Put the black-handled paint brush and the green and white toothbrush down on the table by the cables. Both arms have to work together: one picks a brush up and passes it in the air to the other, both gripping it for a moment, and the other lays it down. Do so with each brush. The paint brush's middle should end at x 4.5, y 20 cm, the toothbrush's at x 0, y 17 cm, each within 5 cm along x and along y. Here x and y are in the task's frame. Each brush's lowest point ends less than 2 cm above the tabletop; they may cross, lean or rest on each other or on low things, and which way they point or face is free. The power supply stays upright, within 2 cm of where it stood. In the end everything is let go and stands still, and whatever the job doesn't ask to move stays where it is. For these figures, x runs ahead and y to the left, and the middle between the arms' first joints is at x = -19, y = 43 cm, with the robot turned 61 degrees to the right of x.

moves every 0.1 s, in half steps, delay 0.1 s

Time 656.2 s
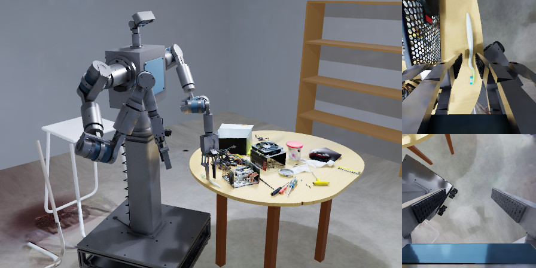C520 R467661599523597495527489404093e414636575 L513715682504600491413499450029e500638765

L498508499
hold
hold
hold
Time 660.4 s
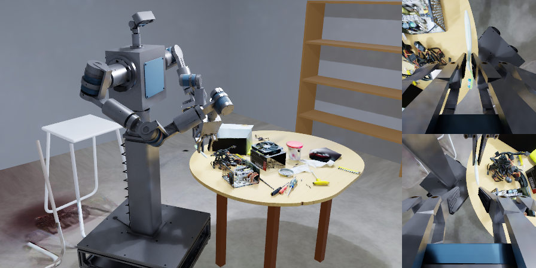C520 R504674678483586548594499534043e454633611 L500689707502600490405499470011e501646777

R513552579
R498558556
R489554535
R490538522e482528527
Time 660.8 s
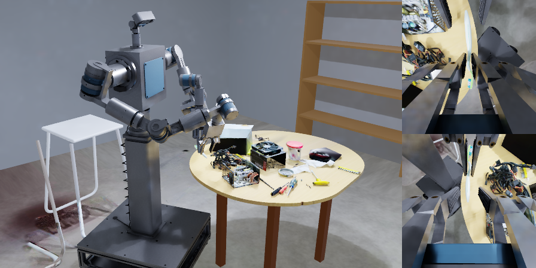C520 R506684693480586548592499540043e457635623 L500689707502599490405499470011e501646777

R494526515e487522527
R495512509
hold
hold
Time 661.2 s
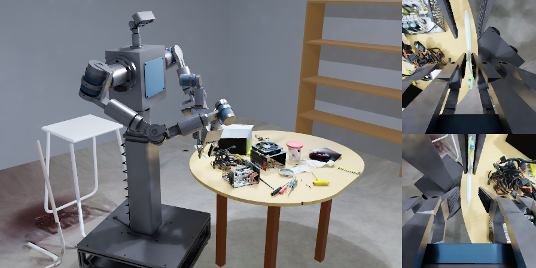C520 R504690695480586548592499539043e455639626 L500689707502599490405499470011e501646777

hold
R501498498500500500460
R502494497500500500460
R501496498500500500471
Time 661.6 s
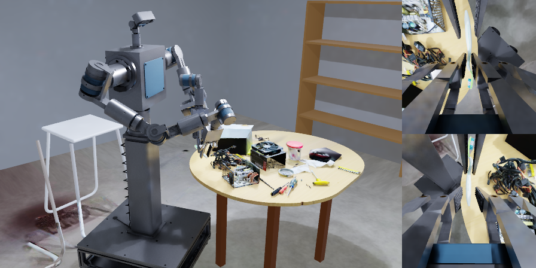C520 R504689694480586548592499539020e455638626 L500689707502599490405499470011e501646777

R500500500500500500490
R500500500500500500490
R500500500500500500490
L500500500500500500517
L500500500500500500517
L500500500500500500514
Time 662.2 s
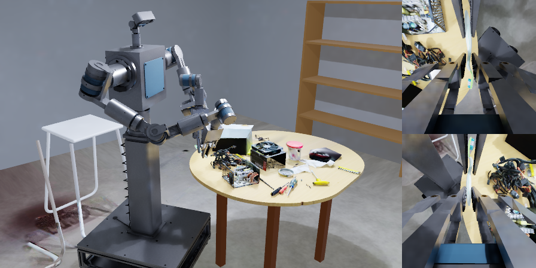C520 R505689694480586547592499539010e455638626 L500689707502599490405499470018e501646777

hold
hold
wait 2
L499480502
L498458503
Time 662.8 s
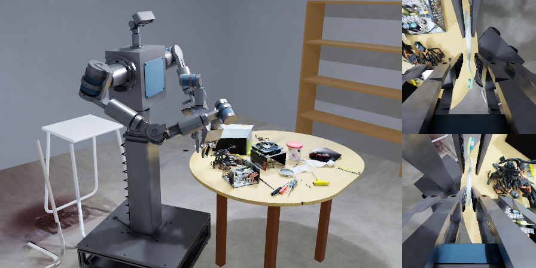C520 R505689694480586547592499539010e455638626 L500688707502599490405499470026e501645776

L530450508
L560450511
R499518502500502500490 L593472511499498497500
R500538504500504500490e482524515 L614494509498498496500e562466544
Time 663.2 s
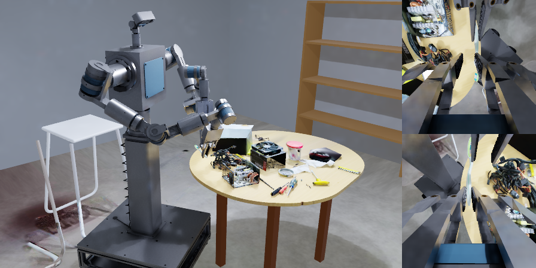C520 R505690695481586548592499539010e454639626 L509678708502599489405499470026e506641775

R497566505502508501490e470536517 L619504496490496494500e558474556
R496584507502512501490 L620504483484494488500
R496580507500510500490 L611508462484492488500
R497570505 L604510442484492488500
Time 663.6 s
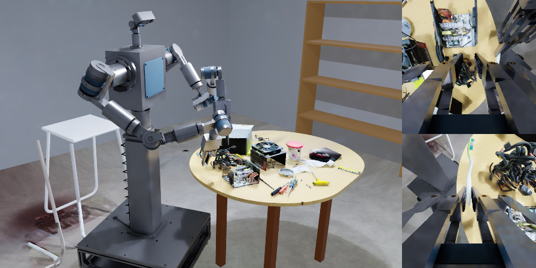C520 R505703697484585550594498533010e449645629 L534679706508598481405502468026e516636784

R498554503 L598510429482494487500
R498538503 L592510423482494487500
R498524503 L590510422483494490500
R499514502 L591508421483494490500e513474489
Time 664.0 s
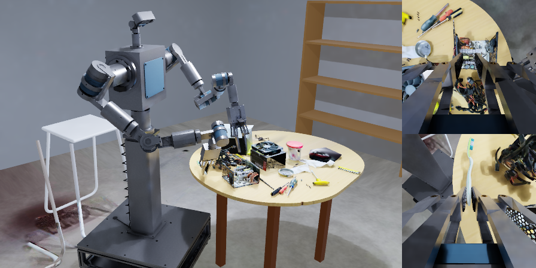C520 R505714696485585550595499532010e446648629 L555682691518594469408505462026e518633784

R500506500 L591508421482494487500e512472486
L590508422482494487500
R500500500500502500516 L587520423485496489500
R500500500500502500516 L585530426489496491500
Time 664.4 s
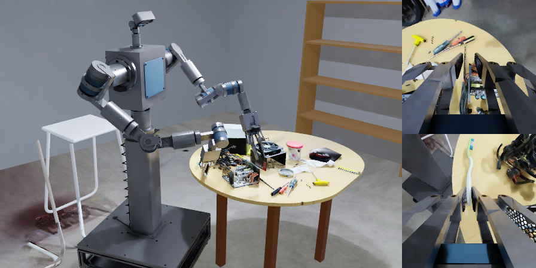C520 R504715697485585550595499532011e445648629 L575685674527587459410508457026e520628779

R500502500500500500513 L558554450495498497500e503460463
L528574470e499470469
R502478497 L514570487
R503456495 L502560497
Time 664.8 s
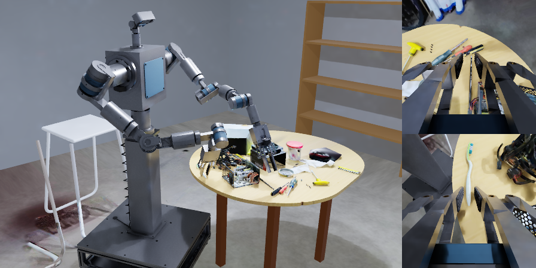C520 R504715697484585550595499532024e446648629 L586698665530585456411508456026e519622772

R504430489 L499544497
R505412487 L498530499
R504430489 L500512500
R502452492
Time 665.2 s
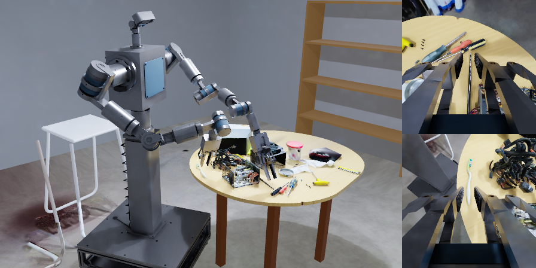C520 R505702695484585550595499532024e448645628 L586706664530585456411508456026e517622770

R503476495
R503494499
hold
hold
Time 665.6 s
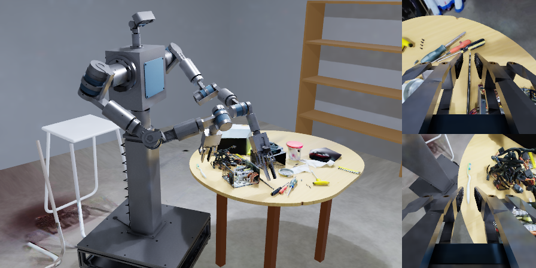C520 R505695694485585550595498532024e450643627 L586706664529585456411508456026e517623769

L505520491495498497495
L508542482490498497495
L503542486494498499495
L501530494
L501518498
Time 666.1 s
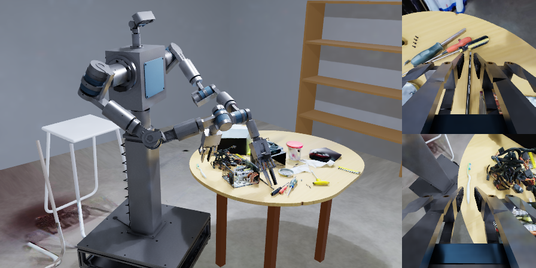C520 R505695694485585550595498532024e450643627 L587714662532582453411508454021e515624768

L500510500
L500506500
L500502500
hold
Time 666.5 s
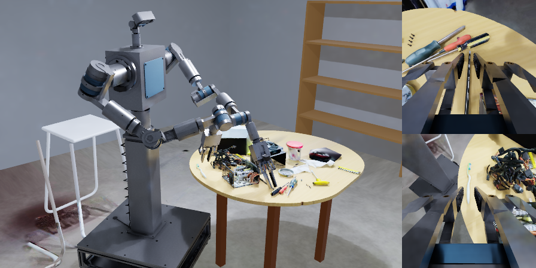C520 R505695694485585550595498532024e450643627 L587716662532582453412508454021e514623767

hold
L498502499
L498504499
L500504500
L500504500
L500500500
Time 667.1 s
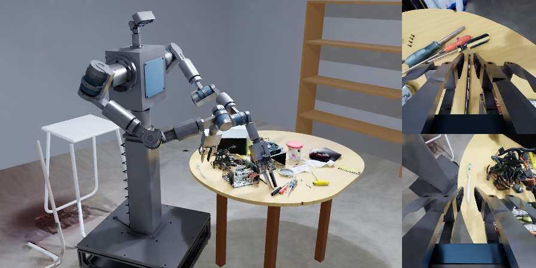C520 R505695694485585550595498532024e450643627 L587716661532582453412508454021e514623766

hold
hold
hold
L500502500500500500479
L500502500500500500479
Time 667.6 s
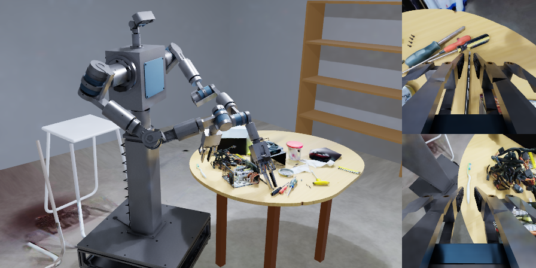C520 R505695694485585550595498532024e450643627 L587716661532582453411508454021e514623766

L500500500500500500492
hold
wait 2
L501494503
L500488504497500498496
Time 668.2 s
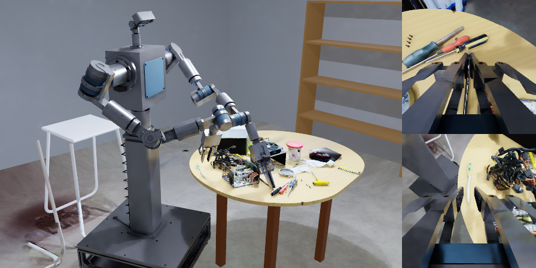C520 R505695694485585550595498532024e450643627 L587716661532582452411508454004e514624767

L507482511494500494496
L511480520495500493496
L518478522495500493496
L524480518497500494496
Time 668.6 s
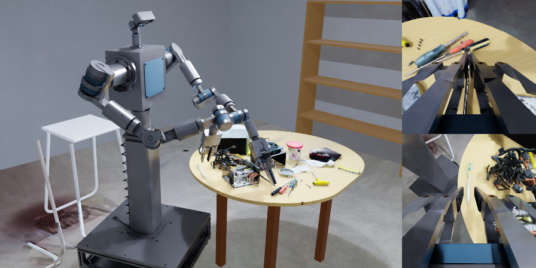C520 R505695694485585550595498532024e450643627 L589711663535579449412509454004e515630775

L520480514
L514478508499500497496
L510480503
L503484502
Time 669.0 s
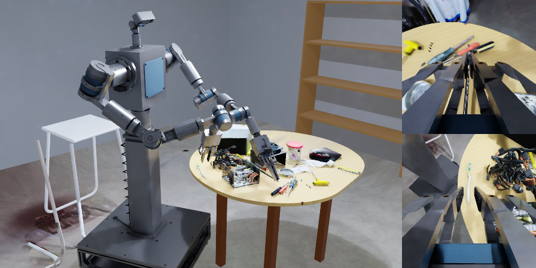C520 R505695694485585550595498532024e450643627 L592707666537577448412511454004e517631779

L502490501
hold
hold
hold
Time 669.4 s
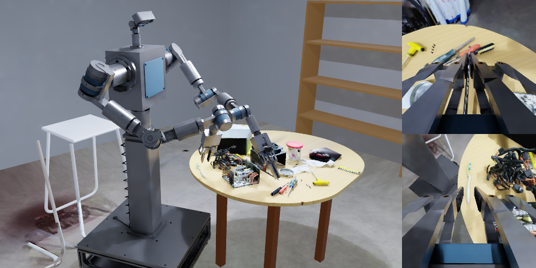C520 R505695694485585550595498532024e450643627 L593706666537577448412511454004e517631779

L500484500
L498470499
L498452499
L498440499
L487428502498502503496
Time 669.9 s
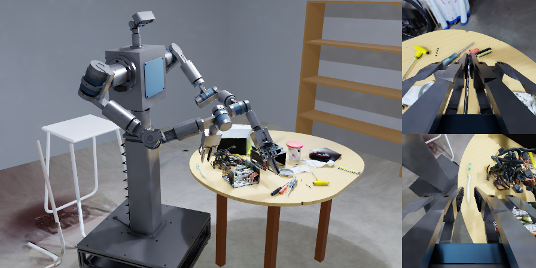C520 R505695694485585550595498532024e450644627 L592698666537577448412512454004e519630781

L474418509498502508496
R501494507499502493500 L439444523497504517496
R503488515497502485500e478522511 L405470534495506525496
R504478525494504474500e467532514 L392494540493506528496
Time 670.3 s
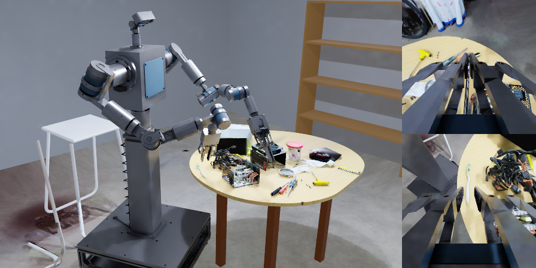C520 R506694695489586549595495531024e448645627 L582683668528579445410502456004e522629786

R505472532494508467500 L391506542493508528496
R505468540495506460508 L389508543495508529496
R505462544493506455508 L389506543495508529496
R506462542492508454509 L390508541493508528496
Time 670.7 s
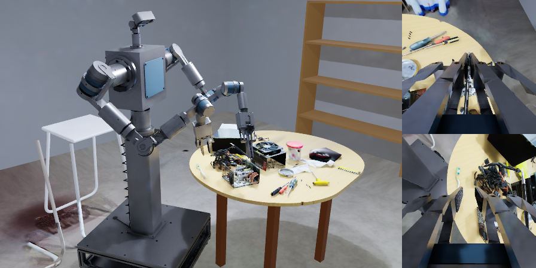C520 R507687703515588545592470526029e440652629 L558683677508580440410480462004e519637798

R506462542492510457506 L390508541494506531496
R508464546492508457507 L401506536494506527496
R510466547492508454505 L414506534494506522496
R524492548493504471500 L435504525498502512496
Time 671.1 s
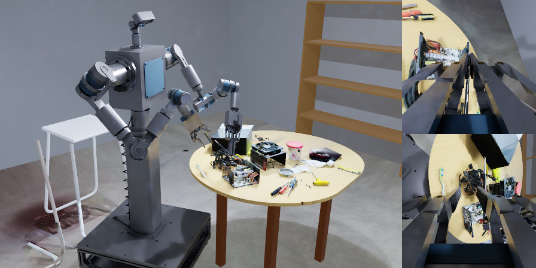C520 R509679711548580537579442522037e433658632 L535684685488576437414460468004e514645807

R534518549497500489500 L456504517
R535530536 L479504509
R528536523 L496502502
R523528513
